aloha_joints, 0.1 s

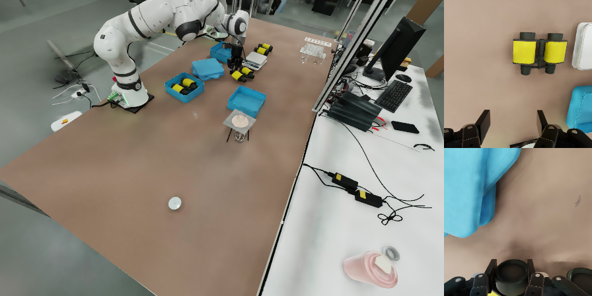R joints 31 64 46 -72 -53 99 -75, 375 40 28, 9 -32 -94, 36 89 -27, 43. L joints 3 -8 15 -133 -6 108 22, 403 627 242, -22 -23 -95, -1 -97 24, 62. Camera 828 -1101 776, -23 55 -80, 88 46 7
[0.048, -0.146, 0.254, -2.314, -0.101, 1.893, 0.381, 0.70, 0.548, 1.114, 0.800, -1.249, -0.927, 1.723, -1.306, 0.49]

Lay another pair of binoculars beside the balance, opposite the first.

[0.048, -0.146, 0.254, -2.314, -0.101, 1.893, 0.381, 0.71, 0.547, 1.118, 0.799, -1.256, -0.948, 1.760, -1.307, 0.71]
